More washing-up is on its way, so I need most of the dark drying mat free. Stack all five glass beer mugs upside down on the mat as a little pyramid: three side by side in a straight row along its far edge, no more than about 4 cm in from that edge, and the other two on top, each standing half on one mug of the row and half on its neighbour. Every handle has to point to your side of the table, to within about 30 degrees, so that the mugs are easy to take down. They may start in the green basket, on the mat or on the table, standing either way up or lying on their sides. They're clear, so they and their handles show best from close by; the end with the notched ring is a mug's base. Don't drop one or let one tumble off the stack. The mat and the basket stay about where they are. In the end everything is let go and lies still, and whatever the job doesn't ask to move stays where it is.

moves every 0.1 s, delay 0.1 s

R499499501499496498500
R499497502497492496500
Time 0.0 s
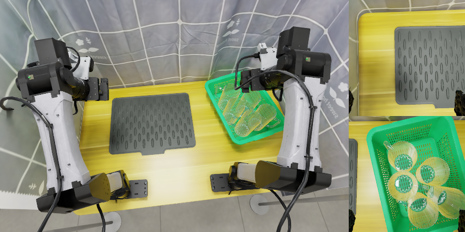C563 R569631348497589546600498509094 L433628337497587548600500506094

R501508514492487493500
R502517524488483491500
R500534531482478490500
R496544533477475490500
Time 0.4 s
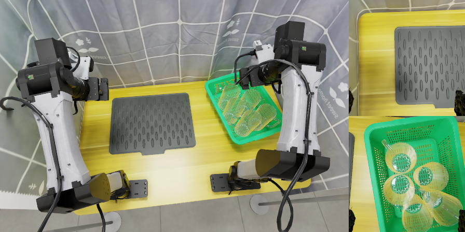C563 R570635354497592539598495520094 L433628337497587548600500506094

R494548530475473490500
R493549527474473491500
R492545521478478493500
R492541517481482496500
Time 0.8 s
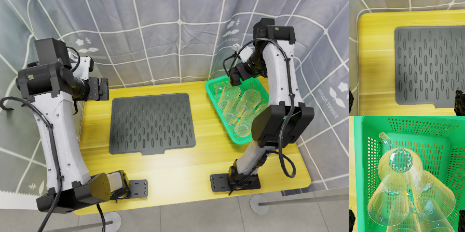C563 R567654369499599513589495546094 L433628337497587548600500506094

R494530505486488498500
R496520497489492499500
R497508492493495499500
R497503491494496499500
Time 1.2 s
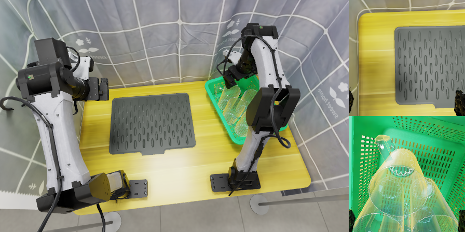C563 R566662373499600504585498553094 L433628337497587548600500506094

R497503491494496499500
R498503491494497499500
R498503491494497499500
R498503491494497499500
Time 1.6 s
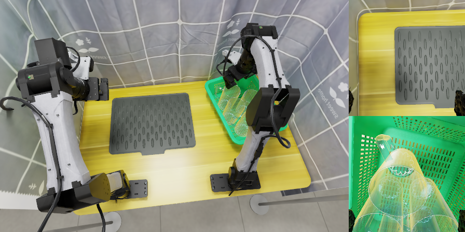C563 R566662372500600504584498554094 L433628337497587548600500506094

R498503492495497500500
R498501494496498500500
R499499497
R500498499
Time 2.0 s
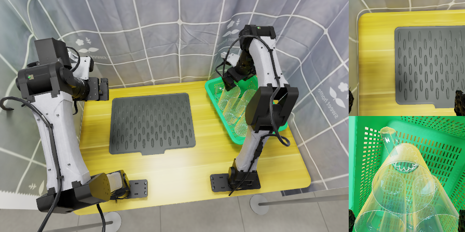C563 R566663371500600499583500556094 L433628337497587548600500506094

hold
hold
hold
hold
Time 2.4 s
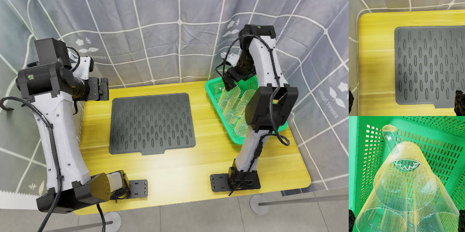C563 R566663370500600498583501556094 L433628337497587548600500506094

hold
R500504506503500499500
R500509510506500497500
R498516510505499498500
R496522508504499499500
R498520506504500500500
R500519506505501500500
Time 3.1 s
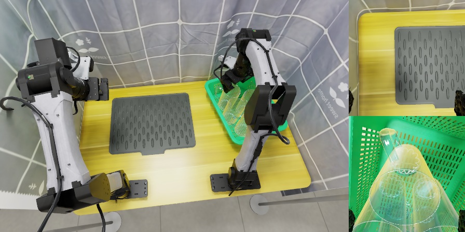C563 R565668371502600498582500557094 L433628337497587548600500506094

R501517506505501500500
R500516506505501500500
R500513505505501500500
R500514502504501501500
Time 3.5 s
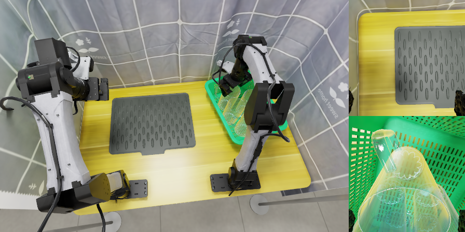C563 R565676371502600497582500557094 L433628337497587548600500506094

R500512500503501501500
R500511499
R500505500503501500500
R500501501504501500500
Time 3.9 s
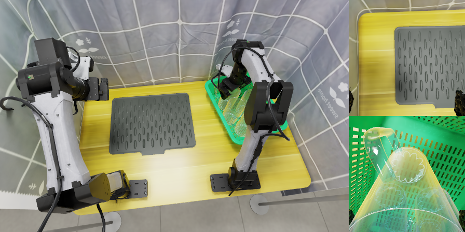C563 R565680370502600495582501557094 L433628337497587548600500506094

R500497503505501500500
R500497502504501501500
R500497501504501501500
R500497501504501501500
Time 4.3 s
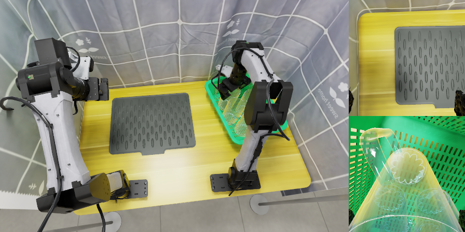C563 R565681370502600495582501557094 L433628337497588548600500506094

R500497501504501500500
R501494501504501500500
R501493502503501500500
R500496501
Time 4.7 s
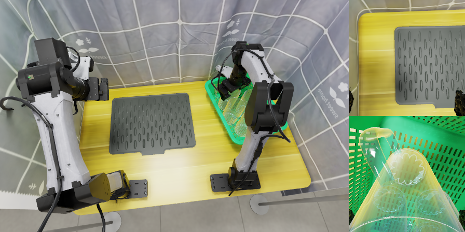C563 R565680370502600498582499557094 L433628337497588548600500506094

hold
hold
hold
R500501500500500500466 L509499497498496492500
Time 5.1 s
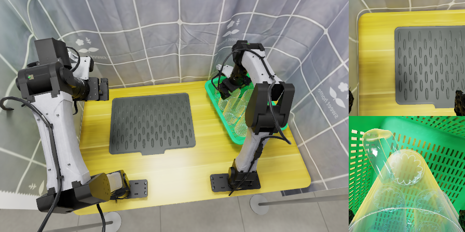C563 R565680371502600499582499557094 L433628337497588548600500506094

R500502500500501500466 L517498495496492484500
R500502500500500500482 L529507497490483471500
R500502500499500500487 L539515499485477460500
R500492498499500500487 L544521501480470453500
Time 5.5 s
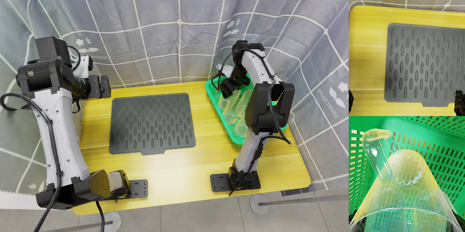C563 R565680371502600499582499557074 L437631338507590544597483519094

R500482497499501501487 L546521504477467448500
R500473503503500502490 L547520504474465447500
R500464510508500503490 L546518504472464445500
R497455517515499505490 L545513504470464445500
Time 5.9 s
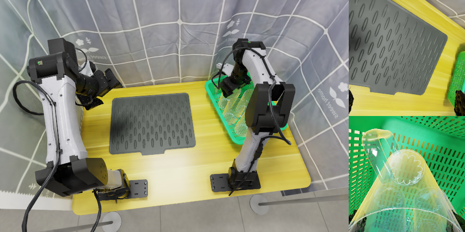C563 R565676372502600501582498557074 L448638341537587533569451553094

R495447520521498507490 L542507505470464445500
R485436520526495511490 L538499508471465446500
R475430522531491514490 L535494509471467446500
R459423521535485518490 L530494510474472452500
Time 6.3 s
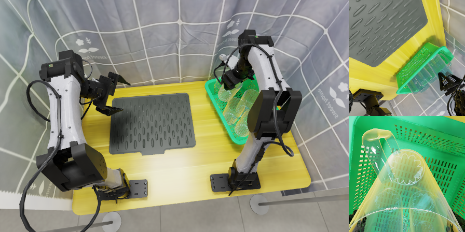C563 R562663375494598518582494557074 L458643342566570529518449584094

R448420521538480521490 L526496509477477458500
R434428512535475524490 L522497504483485470500
R422439504531470525490 L519497500489491479500
R413456494525466526490 L514492498495496486500
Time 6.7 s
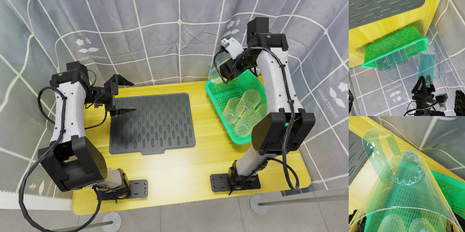C563 R548643376470585544574491567074 L463646345578554530487467593094

R411464488521464526490 L511489497498498490500
R413471480517463527490 L509487496500500493500
R414473474514463527490 L509488495501500494500
R418479466510463527490 L509488494501501494500
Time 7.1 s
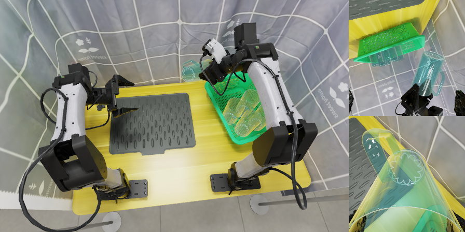C563 R523640368439570536551501586074 L464647345580552531484469594094

R421484459507463527490 L509488494501501495500
R433491458503467524490 L507490494501501496500
R444497459500472521490 L505493495500501497500
R460495469501478517490 L503497496
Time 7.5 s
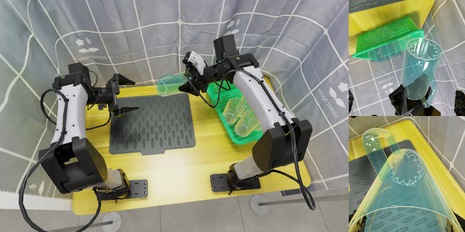C563 R505643357421559514526512596074 L465644345581549532483467593094

R471493477502483513490 L501500497
R481487487504488511490 L501502497
R486487493505491509490 L500502497
R490488496505493508490 L500502498
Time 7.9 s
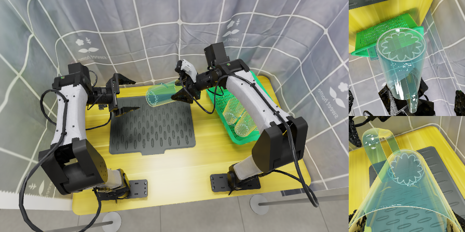C563 R499645350416554502514518597074 L466643345582547532483467593094

R491488497505494507490 L500502499
R491488497505494507490
R491488498505494507490
R492490498504495506490
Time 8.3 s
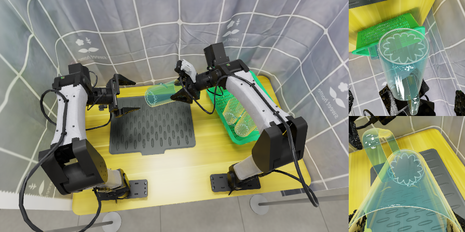C563 R498644349415552502512517598074 L466643344582547531483468593094

R495492498503496504490
R497496499502498502490
R499498500
hold
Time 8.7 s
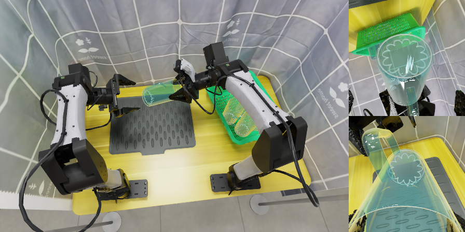C563 R496642349412548500508514599074 L466643344582547531483468593094

hold
hold
L503504506500498501500
L506507511500497503500
L512510513500497503500
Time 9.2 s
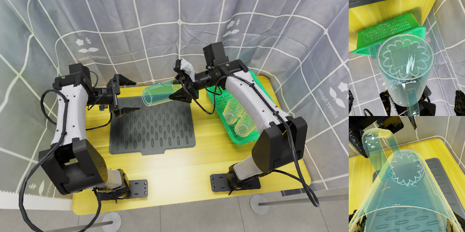C563 R496642349412548500507514599074 L467644344583548530483470594094

L513510514501497503500
L512508514503497503500
L510505514504497503500
L508502513505496503500
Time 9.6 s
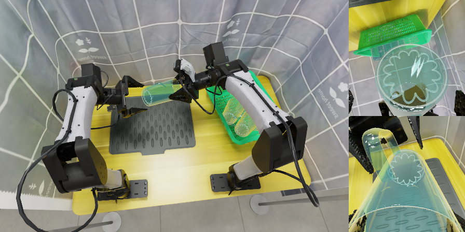C563 R496642349412548500507514599074 L473648346583549527485474595094

L508501513506496502500
L508501512506496502500
L508501513506496502500
L507500513506497502500
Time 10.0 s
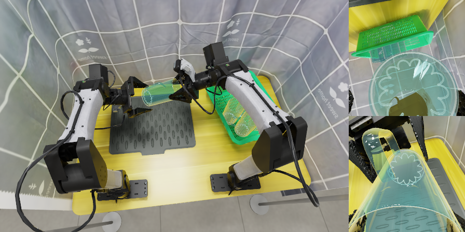C563 R496642349412548500507514599074 L477652347583549526485475596094

L506499512506497501500
L505498510505497501500
L505500507504498501500
L503498507505498501500
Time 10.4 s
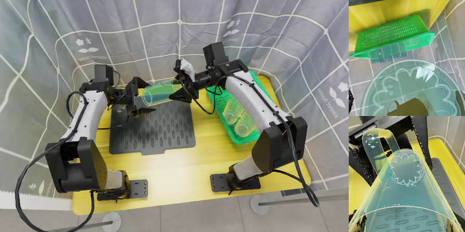C563 R496642349412548500507514599074 L480653348584548525485476596094

L500497507505497502500
L498495508505497502500
L497494508506497502500
L497494507506497502500
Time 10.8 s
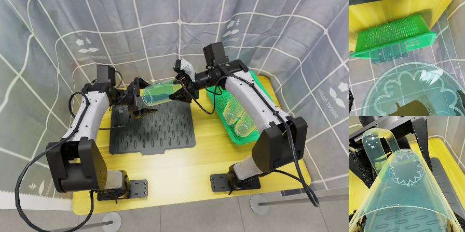C563 R496642349412548500508514599074 L481654348584548525485476596094

L497494507506497502500
L497495506505498502500
L498496505504498501500
L499498503
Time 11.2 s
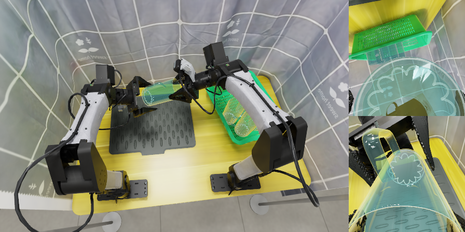C563 R496642349412548500508514599074 L481653349583548529484472595094

hold
hold
hold
hold
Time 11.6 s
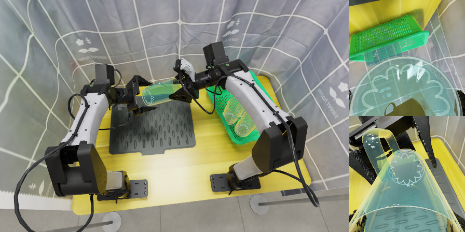C563 R496642349412548500508514599074 L480652350582548530483470594094

hold
L499501499499501500466
L499501500499501500466
L499501500499500500482
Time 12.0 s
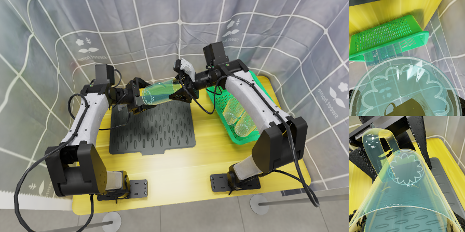C563 R496642349412548500508514599074 L480652350582548530483470594072

L499501499499501500489
R500500500500500500521 L499501499499501500489
R501499500500500500521 L499501499499501500489
R501500500500500500516
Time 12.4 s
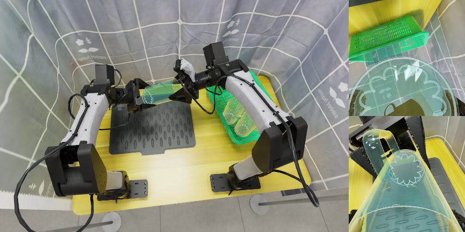C563 R496642349412548500507514599093 L480652350582549530483470594071

hold
R509497495499498501500
R517491491498497501500
R526487492497499500500 L496501501500501498490
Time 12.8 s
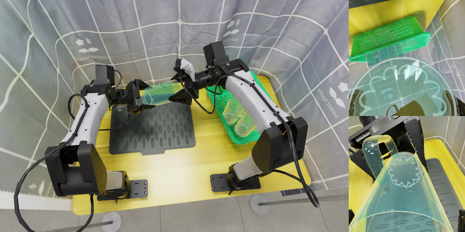C563 R497641349412548499507514599094 L480653349582549529484471594071

R532485495496503498500 L491502500501502498490
R544497494483516494500 L486509506507503505490
R555508493471527490500 L485514512514504513490
R566513492462540489500 L489517520525507524490
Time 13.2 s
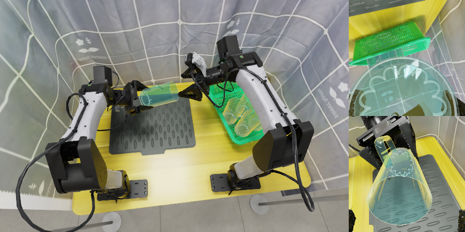C563 R507636350413550505516518597094 L477656350581551529485469594071

R571515492457549488500 L489519527533509534490
R571515492455554490494 L493519536541513541490
R570517493455557492494 L498517542545515545490
R569523493454560494500 L500512547547516548490
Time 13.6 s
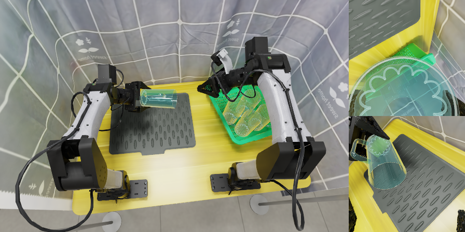C563 R529637351426562524559544568090 L476662354567565536509445583071

R569525493454561495500 L500509550548516549490
R569524490456563496500 L501503551549515550490
R569523488458564496500 L502498552550514550490
R569525485460565496500 L504492550549512551490
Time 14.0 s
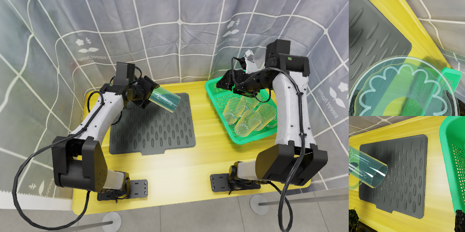C563 R549642351447578534583556503088 L480666364545573551553432551071

R569526483461566496500 L506485550549511551490
R570528482462567496500 L508481545548510552490
R571528481462568495500 L510479541547509553490
R572528479464568494500 L511488531540508547490
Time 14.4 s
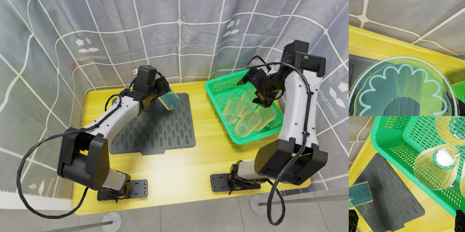C563 R569646349471590533565544438088 L486668372524567571589455512071

R573528477465568492500 L512494523533507541490
R566531478469561491500 L505502516524503528490
R559533481472553492500 L502506511517500518490
R543532484477538494500 L497499510513497509490
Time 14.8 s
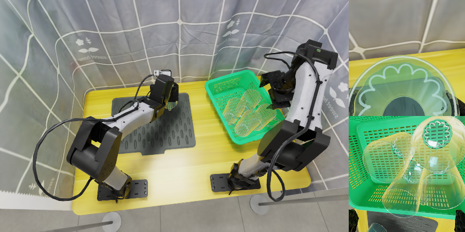C563 R588652348492598518515520403088 L492674375512558580599493491071

R531528486482526495500 L496490511512496503490
R519520487486515496500 L497484511512495500490
R512513488490509497500 L497484510511495499490
R510511489491506497500 L497486509510495498490
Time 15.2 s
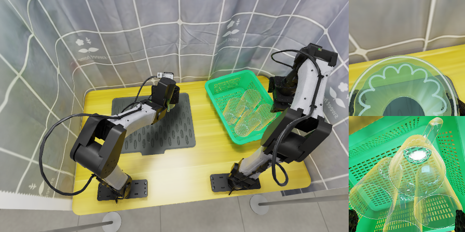C563 R596658347497600508491508401088 L492676376509557582599500490071

R509511490492504498500 L497487508509495498490
R509511490492503498500 L498487507508496498490
R508511490492503498500 L500488507507497498490
R507510491492502499500 L501489506506498498490
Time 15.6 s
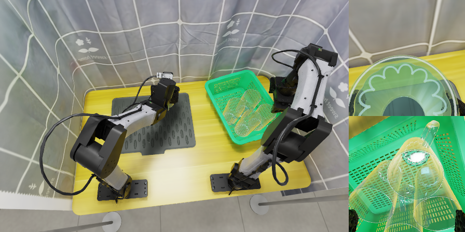C563 R597659346499600506489506401088 L491674377506553584600501493071

R503507492494501499500 L501492504504499498490
R500505493496501500500 L501496502
R498502494
R497502495
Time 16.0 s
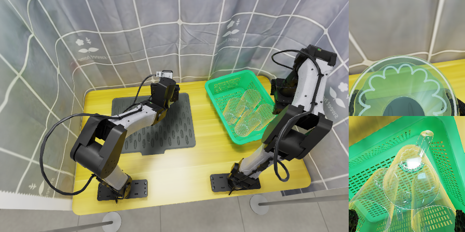C563 R599660345501600502488503401088 L491672378506550587600500494071

R497501496
R497501497
R498500498
hold
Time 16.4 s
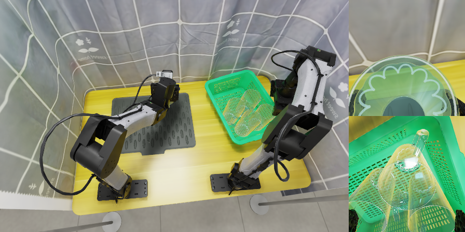C563 R598661344500600501487501401088 L491672378506550587600500494071

R499498500
R499498501
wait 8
R502507505503499501500 L502506501501502499490
R504515510504499501500 L504510502501504499490
R504523509504499501500 L503513501501503499490
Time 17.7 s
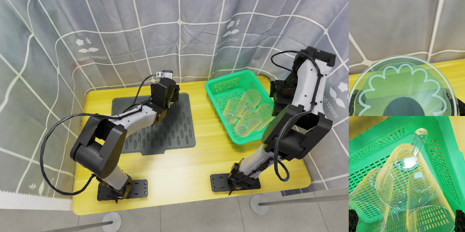C563 R598662344499600500487500401088 L491673378506550586600499493071

R505525510504500499500 L502510503502501499490
R506525510504499498500 L501507503
R506523511505499497500 L500505504503499499490
R505521510505499498500 L500502504
